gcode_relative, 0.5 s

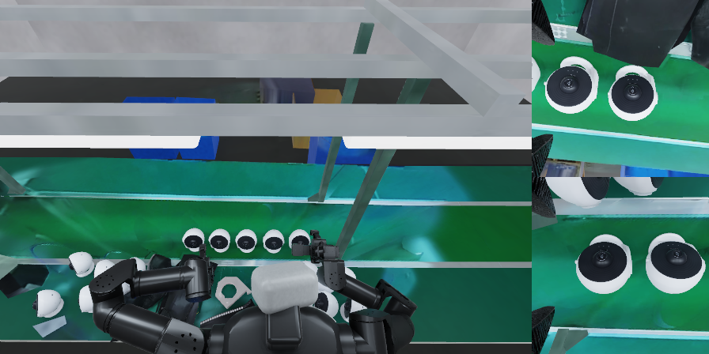R 464 -186 213, 56 6 -82, 83 -2 56, 91. L 413 318 211, 73 16 -66, 66 10 75, 92. Camera -123 45 1314, 69 -1 -73, -1 -100 1

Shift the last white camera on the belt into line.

M2
